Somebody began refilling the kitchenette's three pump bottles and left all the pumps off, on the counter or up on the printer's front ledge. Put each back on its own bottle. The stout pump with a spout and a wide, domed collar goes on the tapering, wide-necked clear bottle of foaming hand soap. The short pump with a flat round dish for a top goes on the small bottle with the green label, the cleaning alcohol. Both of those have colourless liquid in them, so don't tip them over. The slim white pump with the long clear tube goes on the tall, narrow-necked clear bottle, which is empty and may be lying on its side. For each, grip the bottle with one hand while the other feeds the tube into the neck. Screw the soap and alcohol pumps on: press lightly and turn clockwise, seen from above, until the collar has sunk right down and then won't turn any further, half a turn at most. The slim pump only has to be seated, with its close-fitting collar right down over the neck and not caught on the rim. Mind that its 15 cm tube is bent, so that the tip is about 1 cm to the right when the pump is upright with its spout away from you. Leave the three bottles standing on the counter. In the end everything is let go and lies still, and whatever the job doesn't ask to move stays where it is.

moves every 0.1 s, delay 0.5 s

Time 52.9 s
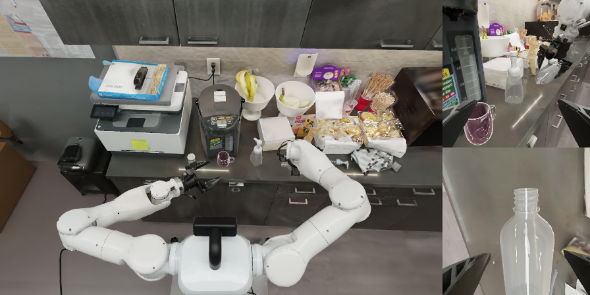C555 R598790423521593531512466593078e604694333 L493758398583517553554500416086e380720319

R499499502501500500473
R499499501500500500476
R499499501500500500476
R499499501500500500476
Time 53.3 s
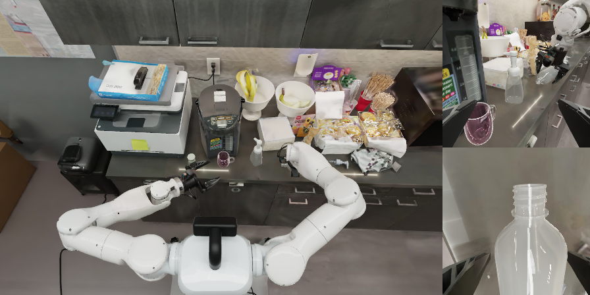C555 R600797425521593531512466593072e603697337 L493758398583517553554500416086e380720319

R499490500
R498482498
R497470497
R496463494
R497475497
R499491499
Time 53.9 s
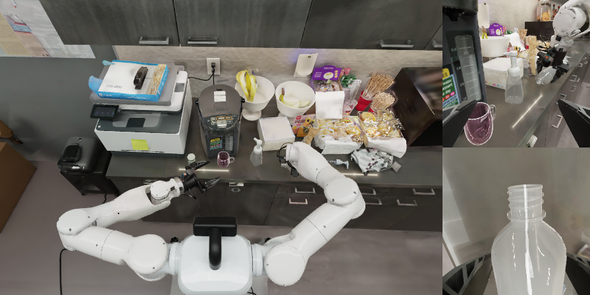C555 R599797425521593531513466593063e603697337 L493758398583517553554500416086e380720319

R501501498
hold
hold
hold
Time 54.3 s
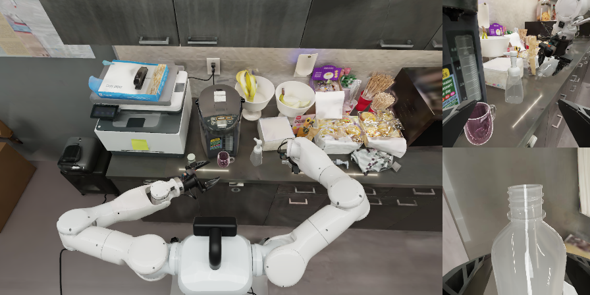C555 R598787424521593530513467593063e603693334 L493758398583517553554500416086e380720319

R501490498503501504490
R500482496506503509490
R500476489510506515490
R499473483512507520490
R498476478513506522490
R497479477512504521490
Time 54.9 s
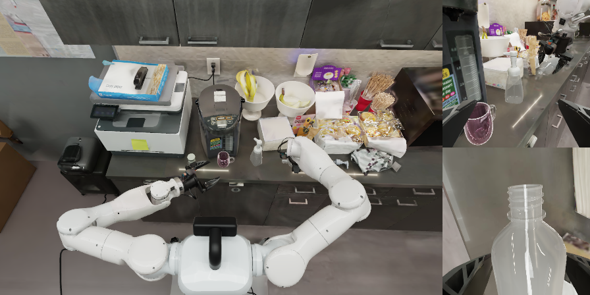C555 R598785424521593531513466593063e604692333 L493758398583517553554500416086e380720319

R490485477511502521490
R485486479511502521490
R476493484509501523490
R471496490510500524490
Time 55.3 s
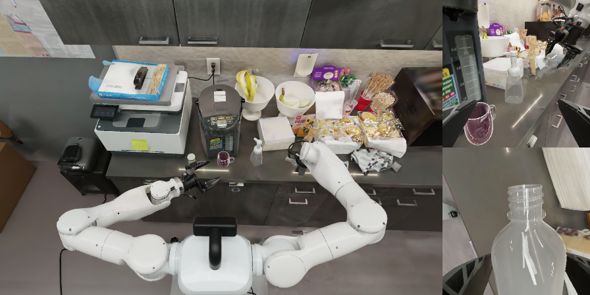C555 R599775418503590543530458586063e614700314 L493758398583517553554500416086e380720319

R472499500508500524490
R473499508507500525490
R482498518506500525490
R488499522504499525490
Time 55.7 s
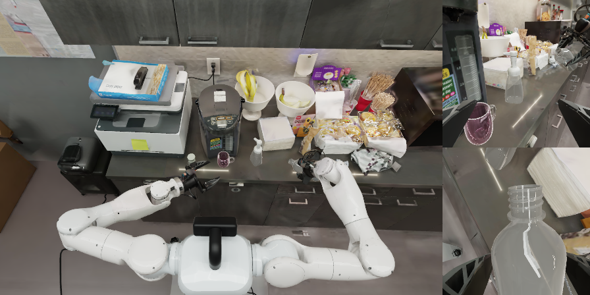C555 R595771409480580556546457578062e620724294 L493758398583517553554500416086e380720319

R495499524502499523490
R497500524502500522490
R497505523501500523490
R495510522501499525490
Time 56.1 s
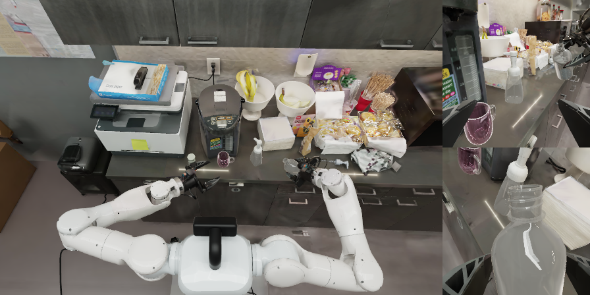C555 R583769410453560565559467573062e617739288 L493758398583517553554500416086e380720319

R497516517501500520490
R499520512500501515490
R501517506500500508490
R502514503
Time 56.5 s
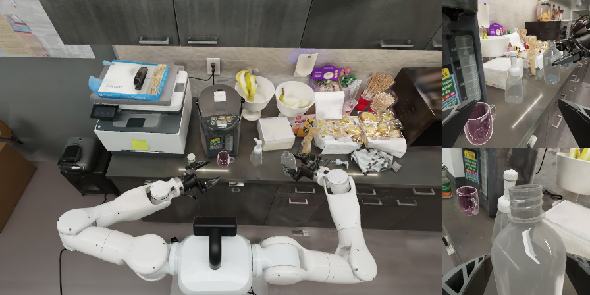C555 R579768419435538566566485573062e615744295 L493758398583517553554500416086e380720319

R502506501
R501504500
R501504500
R501504500
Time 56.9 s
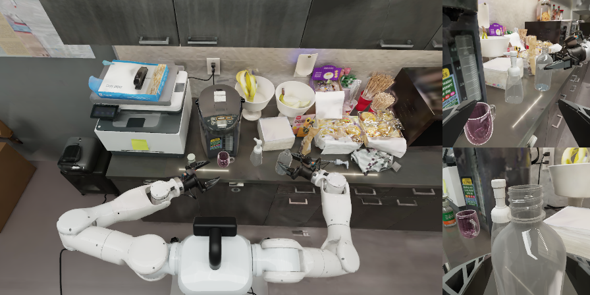C555 R577775425427519566567501574062e609754303 L493758398583517553554500416086e380720319

R501504499
R501504499
R501504499
R501504499
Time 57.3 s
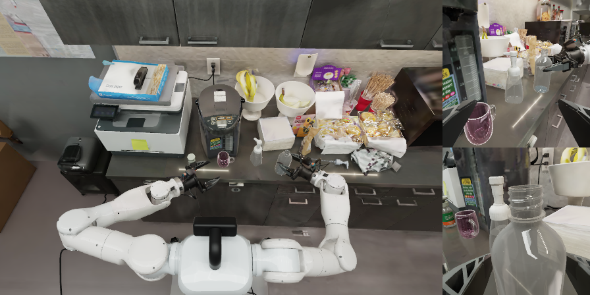C555 R578776425427517566567502574062e608756304 L493758398583517553554500416086e380720319

R501504500
R501504500
R501504499
R501504499
R501504499
R501504499499500500526
R501504499499500500526
R500502500499500500520
R499497501
R499496501
R499496500
R500497500
R509499494 L510502502501499499500
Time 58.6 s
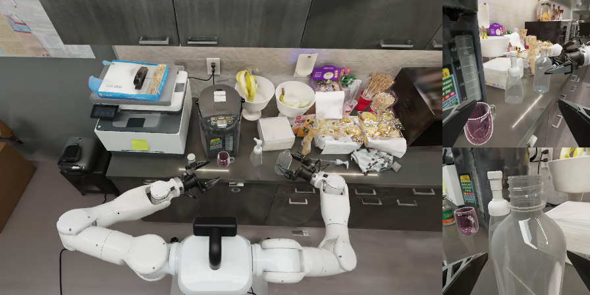C555 R578778425427519566567503574085e608756304 L493758398583517553554500416086e380720319

R517500488 L519504504
R528502482 L532509503501499498500
R534502478 L537510505502498497500
R535504481497500488460 L542512502502499496500
